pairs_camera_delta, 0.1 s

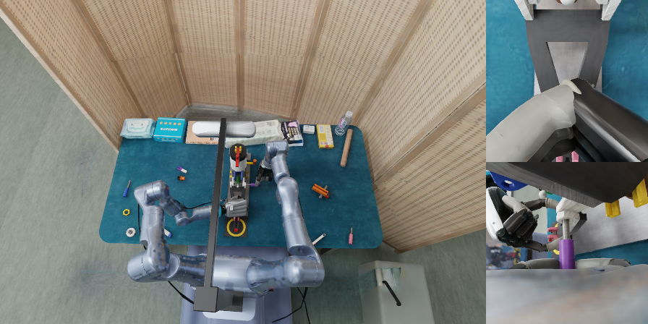R 65 112 1301, -55 82 15, 7 -14 99, 16, tips -8 104 113, -23 116 143, -29 85 92, -45 83 82, -60 78 70. L -29 211 1308, 0 5 100, 100 4 -1, 56, tips -1 85 126, 15 131 146, 19 65 66, 34 65 59, 50 71 53. Camera 1322, 0 -46 -89

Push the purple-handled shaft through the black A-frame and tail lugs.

R: position x=-1 y=+0 z=+0 rotation rx=-0.2 ry=-0.3 rz=+0.0 grip=-16 thumb thumb_x=+0 thumb_y=+0 thumb_z=+1 index index_x=+0 index_y=-1 index_z=+0 | L: position x=-1 y=-1 z=+1 rotation rx=+0.1 ry=+0.0 rz=+0.0 grip=+19 thumb thumb_x=+0 thumb_y=-3 thumb_z=+3 index index_x=-1 index_y=+7 index_z=+0 middle middle_x=+0 middle_y=+0 middle_z=+0 little little_x=+0 little_y=+0 little_z=+0
